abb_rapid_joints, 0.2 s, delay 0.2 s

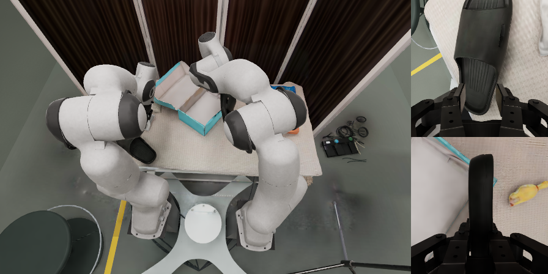R joints 48 20 -25 -105 -8 120 -21, 580 -36 222, 6 -27 -96, 7 -96 27, 12. L joints -9 -2 17 -143 17 117 -113, 346 354 148, -42 19 -88, 80 -38 -47, 36. Camera -184 -6 1106, 47 3 -88, 10 -99 2
T_ROB_R: MoveAbsJ [48.4,20.3,-25.4,-105.2,-8.4,120.2,-20.6], vmax, fine, tool0;
T_ROB_R: g_MoveTo 12.0;
T_ROB_L: MoveAbsJ [-8.9,-1.6,16.8,-143.0,16.8,116.5,-112.7], vmax, fine, tool0;
T_ROB_L: g_MoveTo 36.4;

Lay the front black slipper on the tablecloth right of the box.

T_ROB_R: MoveAbsJ [50.2,12.2,-27.6,-117.8,-19.4,124.7,-18.8], vmax, fine, tool0;
T_ROB_R: g_MoveTo 0.0;
